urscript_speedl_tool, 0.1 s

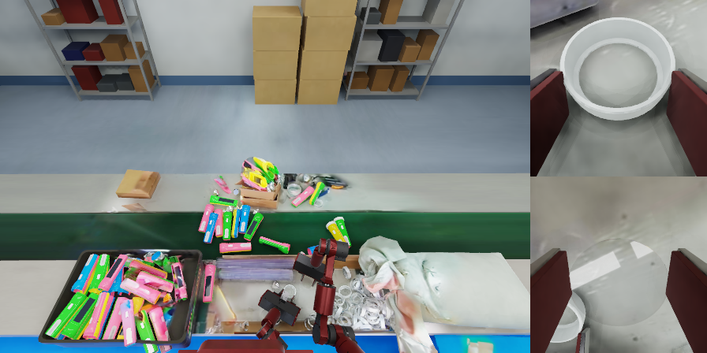R 197 1214 512, -8 100 -5, 90 5 -44, 47. L 102 1250 458, 37 66 66, 87 1 -50, 49. Camera 1267, 0 72 69, 100 0 0

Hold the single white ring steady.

speedl(in_tool([-0.013, -0.014, -0.007, 0.03, 0.03, 0.01]), a=5) # right
rq_move(140) # right
speedl(in_tool([0.000, 0.000, 0.000, 0.00, 0.00, 0.00]), a=5) # left
rq_move(126) # left
